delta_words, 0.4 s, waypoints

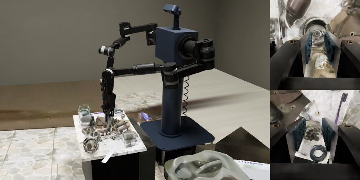R -224 745 1853, -18 98 -12, -55 0 84, 27. L -183 818 1632, -9 100 0, -57 -6 82, 21. Camera 894, 0 34 94, 100 0 0

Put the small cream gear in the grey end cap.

R left 15 down 9 near 1 cw 3 open 2 L right 0 close 1
